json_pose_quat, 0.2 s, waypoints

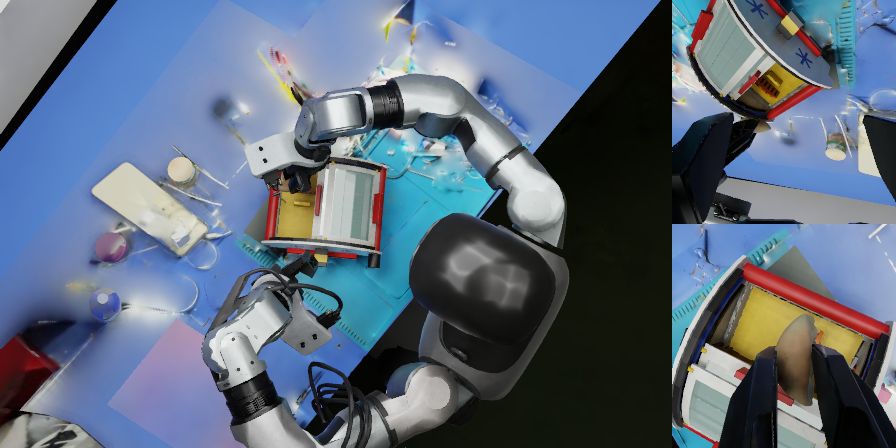R 328 -24 145, 9 42 -90, 77 -61 -21, 17. L 244 102 225, 12 -39 -91, 37 87 -32, 73. Camera 130 154 1206, 10 -15 -98, -84 -55 0
{"right": {"position": [0.328, -0.024, 0.145], "rotation": [0.177, -0.886, -0.407, -0.133], "gripper": 0.017}, "left": {"position": [0.244, 0.102, 0.225], "rotation": [0.098, 0.175, 0.962, -0.186], "gripper": 0.073}}

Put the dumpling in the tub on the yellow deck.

{"right": {"position": [0.321, -0.011, 0.145], "rotation": [0.174, -0.885, -0.418, -0.114], "gripper": 0.000}}
